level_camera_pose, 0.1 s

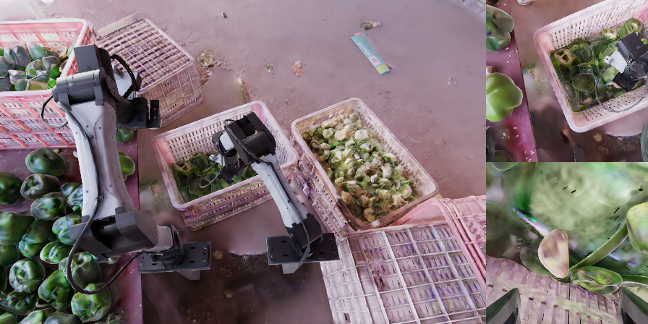R -55 1039 531, 5 99 -9, 63 4 78, 67. L -278 537 444, -2 88 47, 100 1 3, 98. Camera 1202, -2 86 51, 100 2 0
R486760383505599491563504578067 L430634361498588547600501503098

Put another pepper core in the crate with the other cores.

R485761379506599490559504580057
